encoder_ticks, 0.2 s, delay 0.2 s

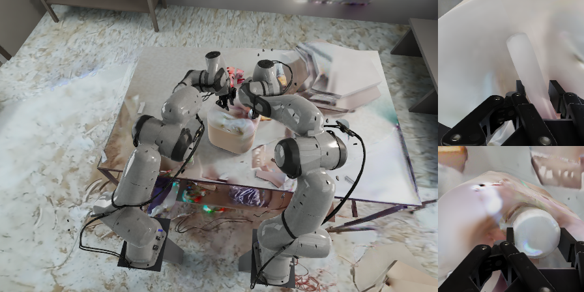R joints -3 26 18 -98 -9 122 -81, 644 -159 295, -2 0 -100, -99 -13 2, 55. L joints -27 44 9 -71 -25 115 119, 685 -26 280, -6 -28 -96, 77 -62 13, 36. Camera -140 -33 1358, 47 3 -88, 11 -99 2
2014,2347,2253,937,1950,3432,1128,55,1746,2548,2145,1236,1762,3359,3399,36

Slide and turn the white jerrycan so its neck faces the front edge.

2012,2291,2247,856,1967,3428,1189,14,1741,2580,2118,1287,1760,3319,3474,0
